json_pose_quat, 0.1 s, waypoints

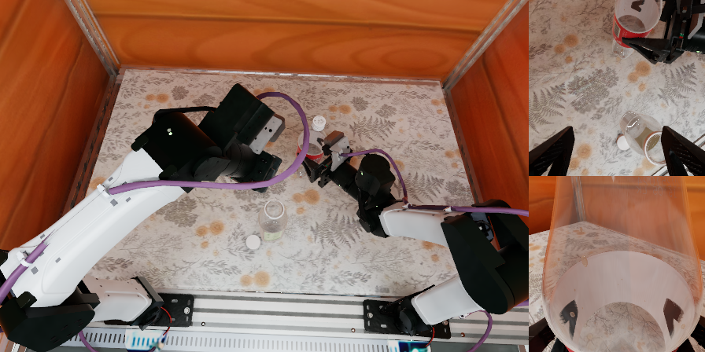R 382 -68 136, 72 67 -16, 68 -73 2, 68. L 263 58 267, 37 -35 -86, -54 -83 10, 65. Camera -4 50 779, 43 0 -90, 3 -100 2
{"right": {"position": [0.382, -0.068, 0.136], "rotation": [0.230, -0.708, -0.284, -0.604], "gripper": 0.068}, "left": {"position": [0.263, 0.058, 0.267], "rotation": [0.122, 0.928, -0.260, 0.236], "gripper": 0.065}}

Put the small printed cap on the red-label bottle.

{"right": {"position": [0.389, -0.067, 0.137], "rotation": [0.235, -0.710, -0.277, -0.604], "gripper": 0.057}, "left": {"position": [0.248, 0.069, 0.272], "rotation": [0.124, 0.930, -0.262, 0.225], "gripper": 0.066}}
